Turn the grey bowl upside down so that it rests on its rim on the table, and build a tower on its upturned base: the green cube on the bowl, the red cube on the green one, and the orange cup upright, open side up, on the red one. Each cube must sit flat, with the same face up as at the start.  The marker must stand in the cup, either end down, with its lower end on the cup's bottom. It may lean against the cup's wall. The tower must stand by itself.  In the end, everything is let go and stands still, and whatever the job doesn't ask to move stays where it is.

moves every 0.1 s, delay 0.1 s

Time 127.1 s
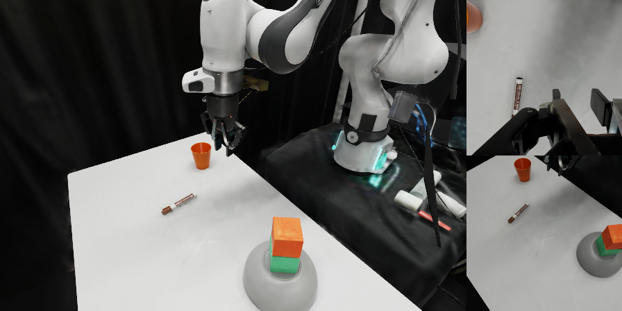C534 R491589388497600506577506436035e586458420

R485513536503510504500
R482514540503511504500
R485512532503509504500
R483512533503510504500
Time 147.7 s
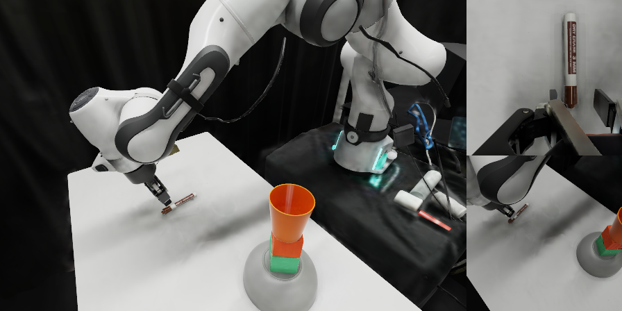C534 R446625378522595520566501425041e535505388

R500501495
R500501496
R499502498
hold
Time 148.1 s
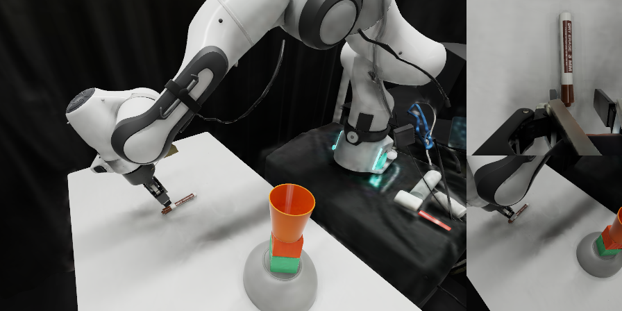C534 R446625377524595520565500424041e534506388

hold
hold
R501498500
R501498499
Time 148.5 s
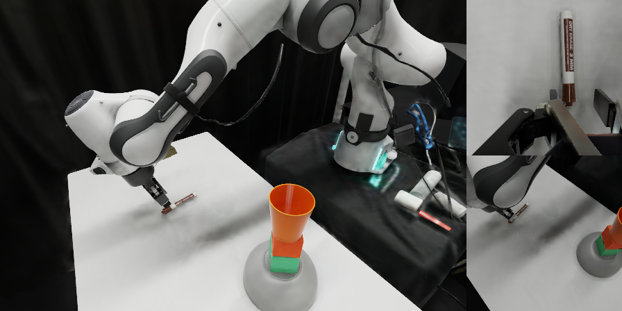C534 R446626377524595520565500424041e534507388

R501498499
R501498500
R501499500
hold
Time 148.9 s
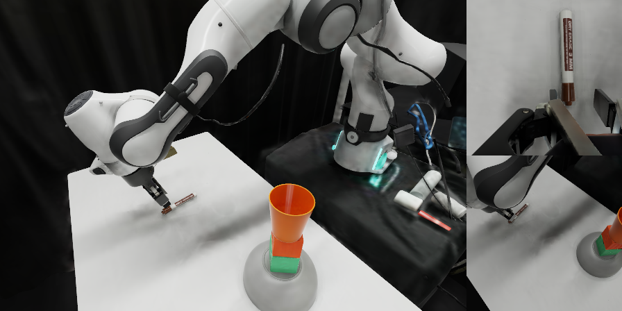C534 R446626377524595521565500424041e534507387

hold
R502508502
R503518503
R504526503
R504533504
R501531503
R500527502
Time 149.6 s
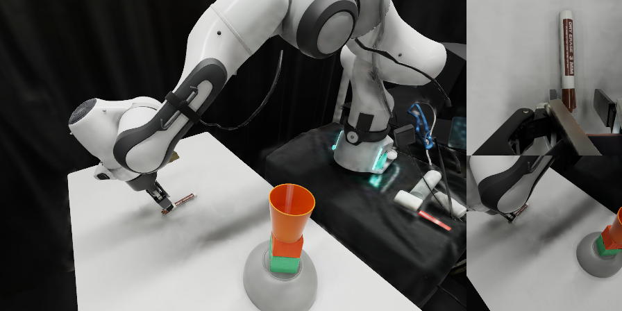C534 R447631378525594522565500424041e533509387

R499518501
R497511500
R497507499
R497505499
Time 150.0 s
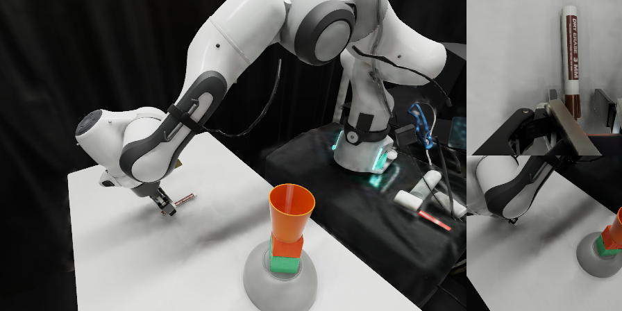C534 R448636378525594522565501424041e533512386

R497505499
R497505499
R497505499
R498505499
R500504499499499500460
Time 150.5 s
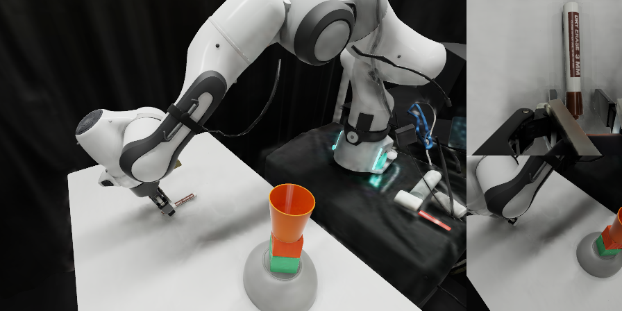C534 R447636378524595521565501424041e533512387

R501503500499499500460
R501501500500499500462
R501500501500499500476
R501499501500499500482
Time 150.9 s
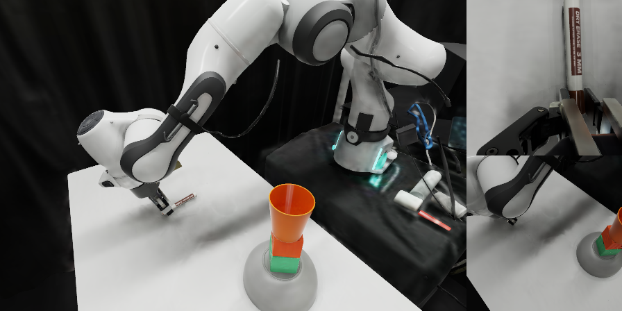C534 R447637378524595520564500424018e532512387

R501499501500499500482
R501499501500499500482
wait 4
R501489501
R501479501
R503459499495495501490
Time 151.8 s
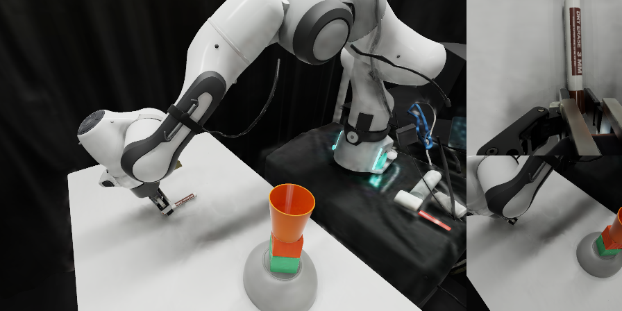C534 R447637378524595520565500424018e533511387

R506441497490491502490
R513428493485487503490
R522421489482486503490
R531421484480485503490
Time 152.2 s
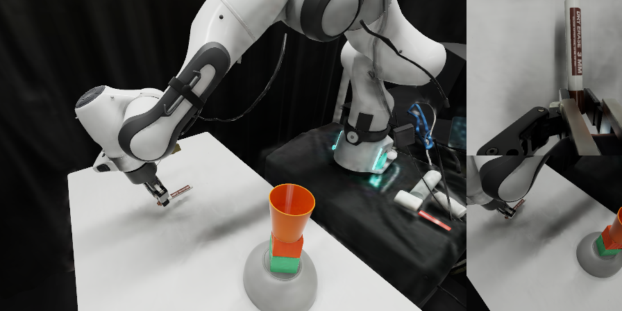C534 R446623377519597514573496431018e537500390

R538424481478485503490
R542430477478485503490
R543434476478486503490
R544438475478486503490
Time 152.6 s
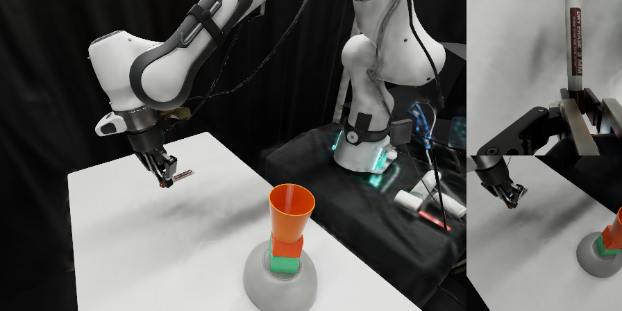C534 R455602371515599497584486447018e548481399

R543439474478486504490
R543441473478486504490
R543441472478486504490
R544442471479485505490
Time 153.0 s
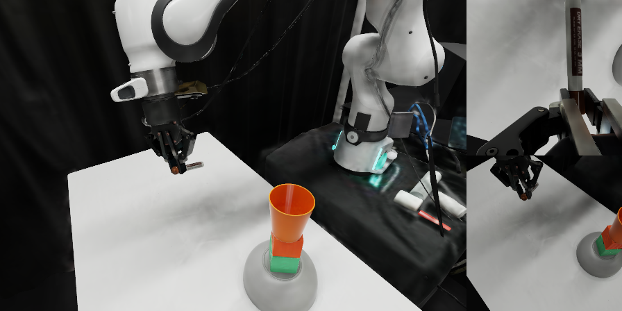C534 R467585362514597478592479466018e562468407

R545443470479485504490
R547444468478485504490
R548444468478485503490
R549445467478485503490
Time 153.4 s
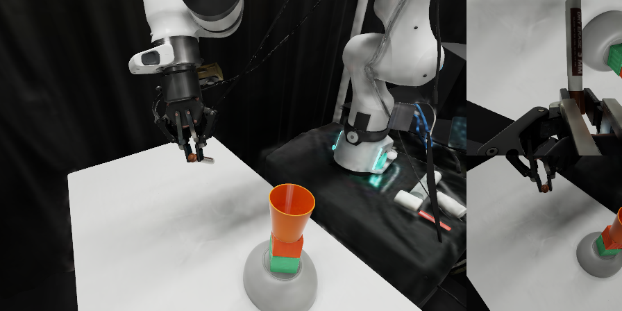C534 R480570353514591461597479486018e576461413

R549445467478485503490
R550445465478485503490
R551446464478484503490
R547451465479486503490
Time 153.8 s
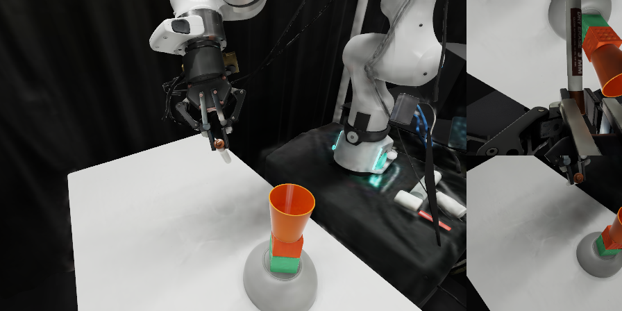C534 R495558344519582446598482507018e588457417

R542456467481487503490
R538460470482489502490
R536463470483489502490
R535465471483489502490
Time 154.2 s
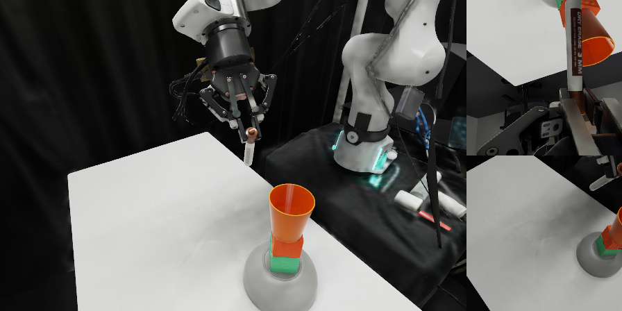C534 R508548335524573436597488523018e596456421

R532467473485490501490
R526470477487493501490
R521476480488494500490
R518481482488494500490
